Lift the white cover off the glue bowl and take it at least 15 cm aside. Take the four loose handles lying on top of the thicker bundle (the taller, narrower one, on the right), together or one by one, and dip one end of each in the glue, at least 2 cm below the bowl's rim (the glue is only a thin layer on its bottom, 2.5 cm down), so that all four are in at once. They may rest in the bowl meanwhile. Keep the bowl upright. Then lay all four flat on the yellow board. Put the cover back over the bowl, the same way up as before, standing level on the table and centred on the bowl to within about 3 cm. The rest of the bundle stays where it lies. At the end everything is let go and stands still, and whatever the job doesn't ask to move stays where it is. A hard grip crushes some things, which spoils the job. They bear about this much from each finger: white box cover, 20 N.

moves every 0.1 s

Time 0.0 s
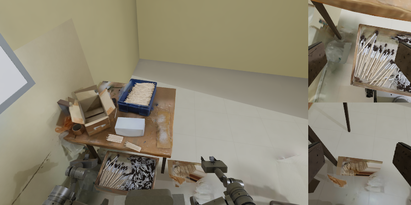C545 R607781378499565576600500501078e607755231 L386778371501582557600497502078e383771257

R496500503500499500460 L501500502500500500460
R491501506500498500460 L504499506502501499460
R481501513501496501460 L505499511503501499460
R472502519502494501460 L506500515503501499460
R462501528502492501474 L508501520504502500474
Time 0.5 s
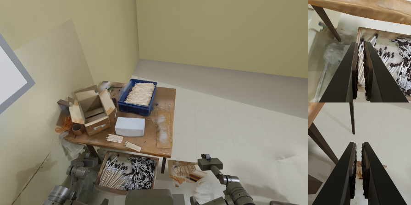C545 R598781385494563578600501508003e607759238 L387779376501580559600497502003e383771258

R455501534502491501495 L510501525506502500500
R451500537503490502500 L511501527506502499500
R449501538504489502500 L510501527506502499500
R449501538504489501500 L510500528506502499500
R449500538503489501500 L511501528506502499500
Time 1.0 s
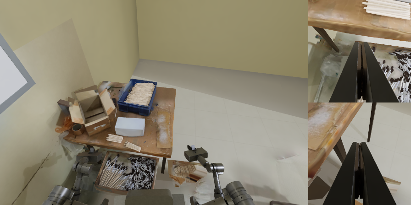C545 R571782404477558578596503526000e605770260 L391780390503574567600497498000e384772262

R449500538503489502500 L511501528506503499500
R449500538503489502500 L511501528506503499500
R449500538503489501500 L511500528506502499500
R449500538504489501500 L511500527506502499500
R449500537504489502500 L511500528506502499500
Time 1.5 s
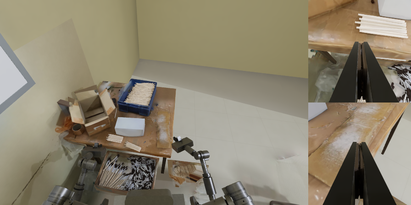C545 R544783424460552575589503546000e602775286 L395782404506567574600497494000e384773268

R450500537503489502500 L510501528506502499500
R450501537503490501500 L511500528506502499500
R449500537503490501500 L511500528506502499500
R449500537503489501500 L511500528507503499500
R450500538503489501500 L510500527507503499500
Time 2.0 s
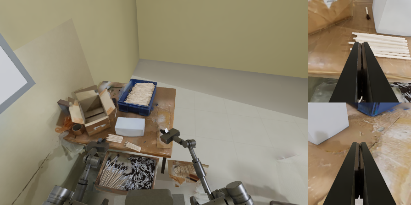C545 R516784444444547568578503563000e597772311 L398784419509558581600498490000e385774274

R452500537503490501500 L510500526506502499500
R454500535503490502500 L510499526505502499500
R461500528502492502500 L509498522505502499500
R469500523502494501500 L508498518504501499500
R479498515502495500500 L506499512
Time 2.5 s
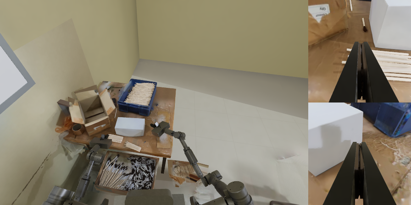C545 R495784458433542561567501574000e590764331 L402786430511552585599499488000e385775279

R488499509 L505497508502501499500
R494499504 L504496505
L503497502
L503497501
L503497502
L502497502
L502497501
L503497501
L503497501
L502497502
L503497502
L503497501
L503497501
L503497501
L502496502
L502497502
L503497501
L503497501
L503497501
L503497502
L503497502
L503497501
L503497501
L503497501
L502497501
L502497502
R498501502 L504499506
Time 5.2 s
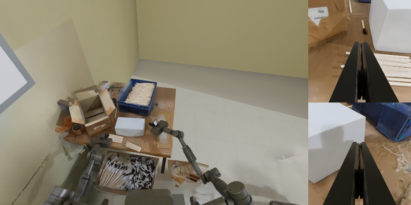C545 R493784460432542560566501575000e588762334 L402786431512551585599498487000e385775280

R496503503 L506501509
R492506506 L511502519
R489508509500499501500 L515504527
R487509511 L517505531
R486510511 L517504533
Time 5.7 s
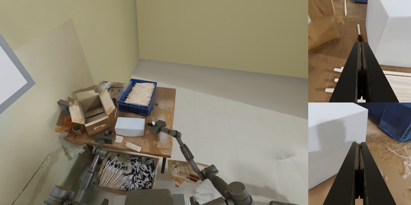C545 R488789464432542559566501575000e584759338 L408790443512551585599499487000e387775291

R485508509 L517502529
R486506507 L517501525
R488504503 L515499516
R489501500 L512498508
R493500500 L508498504
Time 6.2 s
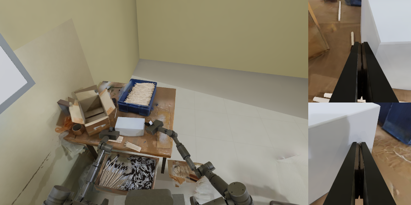C545 R483792467432542560567501575000e579756341 L412791452511551585599499488000e391774300

R496499500 L506498502
R497499499 L505497501
L503497501
L503498501
L503498501
L503497501
L504498501
L504498501
L503497501
R500497499 L505494500502501498500
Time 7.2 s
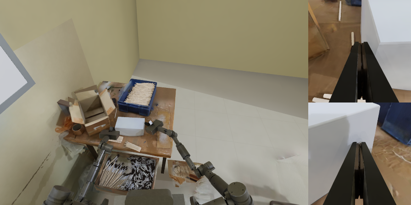C545 R483791468432542561567501574000e579755341 L412791452511551586599499488000e392774300

R501494499 L507491500
R504486499 L509485499
R507480498 L510477499
R512476498 L515472500
R515475499 L518471501
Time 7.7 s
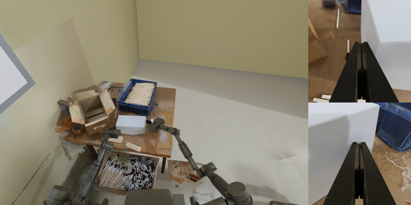C545 R487782467432542560567501574000e583757341 L417782452511550586599498488000e394773302

R526480499500500499500 L528476502
R534485498500501499500 L537481502501502499500
R544492499500502500500 L548487503501503499500
R552498498500502500500 L555492504500503500500e516495516
R555499498500502500500 L558494504500503500500e514493518
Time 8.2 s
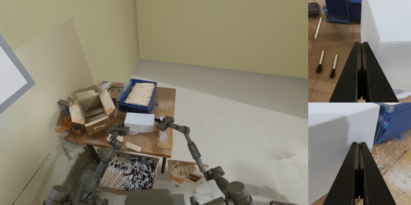C545 R509776467434542562569501573000e596760337 L438776454513550586599498486000e402771309

R555499499500502500500 L557493505501503500500
R554500502499503500500 L557495508501503500500
R554500505 L558495512501503499500
R553501509500502499500 L557495516501503499500e512485531
R552501513500503500500 L556495519501504500500e509481536
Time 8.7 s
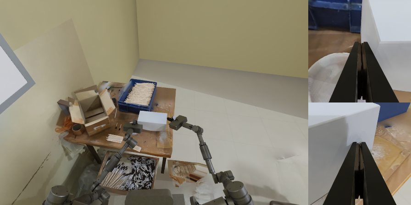C545 R538776471437543565572501569000e609761334 L467776461517550585598497482000e412765321

R551501514 L554495521501504501500
R551502515500502500500 L555494521
R544504513 L549498519501503499500
R536508511500502500500 L542502516501503499500e512477527
R523515507 L528509510e504484520
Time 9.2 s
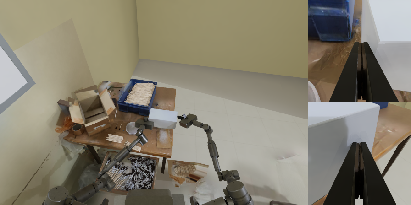C545 R562779478440543568575501566000e616758336 L490779471520550584598497479000e420755335

R512520503 L516515506
R504522501 L509518503
R500522500 L505518501
R498517499 L503515501
R498511499 L503509500
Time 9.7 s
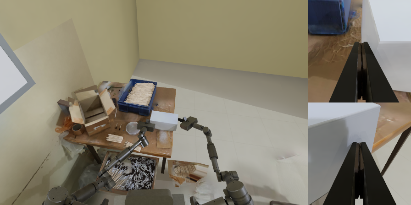C545 R564790479440543568575501566000e614759336 L493789472520550584598498478000e421753337

R499506500 L503503500e494497505
R499503500 L503500500e493497507
R498501499 L502499501
L503498501
L503497500
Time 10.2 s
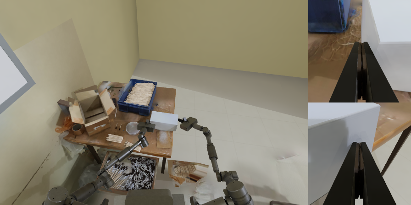C545 R564791479440543568575501566000e614759336 L493790472520550584598498478000e419753338

L503497500
L503497500
L503497500
L503497500
L503497500
R502499500 L499497500
R506500500 L496497500
R507500500 L495498500
R507499500 L494499500
R504498493 L494496496501501500500
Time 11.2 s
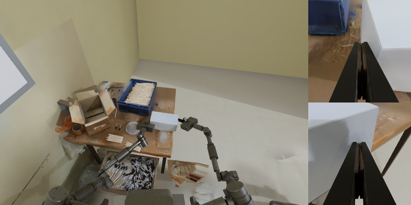C545 R565790478439542567574501567000e615759335 L492788471522549585597497476000e416755336

R503497486500499500500 L492495492501502500500e483506497
R503495470500497499500 L485492483501504500500e472514490
R504492456500496499500 L476488476502505501500
R504492448499495499500 L472487471502506500500
R504493445499495500500 L470489469502507500500
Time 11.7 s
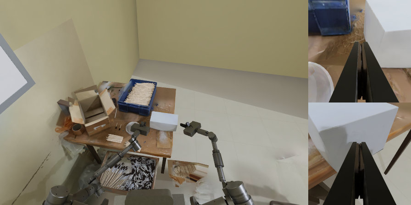C545 R567786458435543562569500572000e621765321 L482782459530546584594500467000e401763327

R490494451500495500533 L469493468502506499500
R477498458499495499533 L469496467502506499500
R460501467499494499517 L471500467502506499500
R446502475500494500500 L471503467502505498500
R441503478500494500500 L471505466503506498500
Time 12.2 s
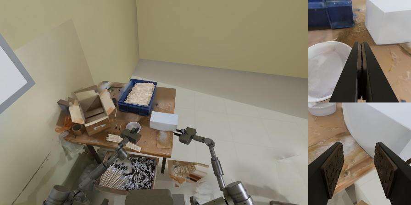C545 R548785438429544555561500579034e620770309 L466780442540541582590500456000e380768310

R440503479500494500500 L471505466503506498500
R440503479500494500500 L470505467502505498500
R439503478500494500500 L471505467502506498500
R439503478500494501500 L472505466502506498500
R440502478500494501500 L470505466503506498500e463488463
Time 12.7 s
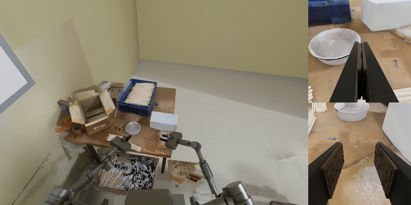C545 R516787425423544546552501585034e608773307 L452782423551534579584500446000e358765292

R440502479500494500500 L471505467503506498500e463484464
R439503479500494500500 L472505466502505498500
R439502479500494500500 L472504466502506498500
R439502478500494500500 L472505466502506498500
R444502480500495500500 L473505469502505498500
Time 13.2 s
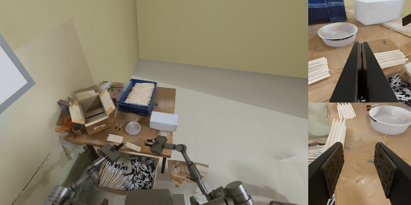C545 R484789413419544538542501591034e594773308 L437783405560528575578500437000e340753275

R449502482500495500500 L475504471502505498500
R464501487501496500500 L483503479502504499500
R478500492 L490502488
R489500496 L496500495
R497499499
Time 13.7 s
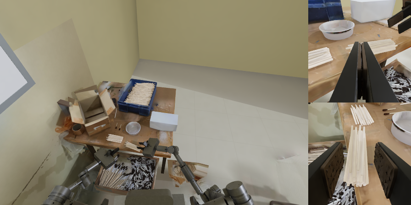C545 R470789408417544534538500592034e586773309 L431785397564526573575501434000e332745268

hold
hold
R497503501499500500500
R493506502498500499500
R488511504498501497500
R483514505498501496500
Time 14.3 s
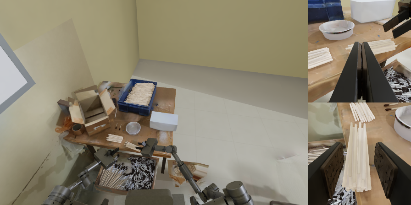C545 R467793409419547534539501592034e584772311 L431784397564526573575500434000e332745268

R487513503499500497500
R493512502499500498500
R497510501
R499507500
R500504500
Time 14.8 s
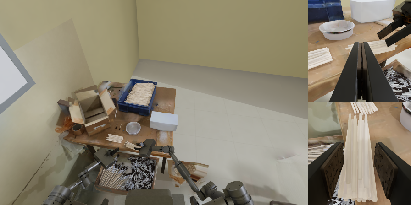C545 R464798410420550534540502592034e581771313 L431784397564526573575500434000e332745268

R500503500
hold
hold
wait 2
R500502500
R500503500
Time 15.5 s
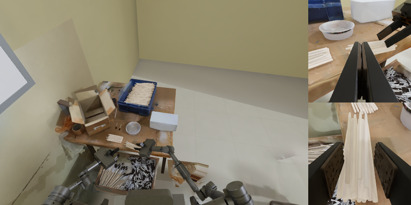C545 R464799410420550534540502592034e581771313 L431784397564526573575500434000e332745268

R500503500
R500500500
R500500500
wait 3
R500499500
R500499500500500500495
R500500500500500500495
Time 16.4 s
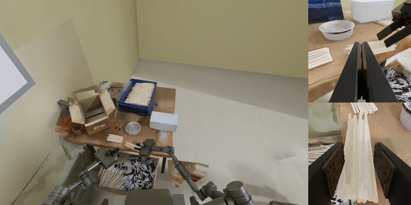C545 R463799410420549534540502592031e581771313 L431784397564526573575500434000e332745268

R500500500500500500492
R500500500500500500492
R500500500500500500492
R500500500500500500492
R500500500500500500492
